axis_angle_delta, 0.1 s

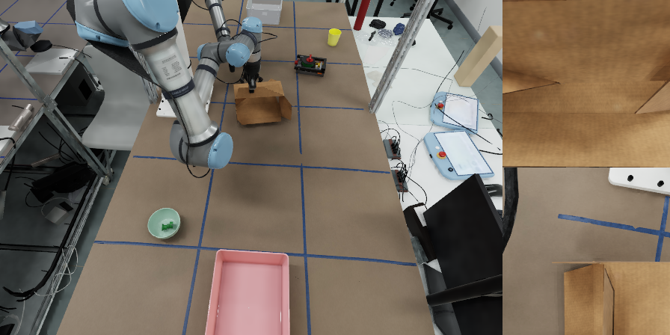R 350 -113 186, -2 4 -100, -15 99 4, 4. L 343 62 18, 8 -49 -87, -99 -16 0, 0. Camera 413 -1115 1010, -4 57 -82, 100 6 0

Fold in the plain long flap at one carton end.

right gripper: 0.0
left position: 0.1 -0.6 1.2; rotation: -1.00 -0.03 -0.01 1.1
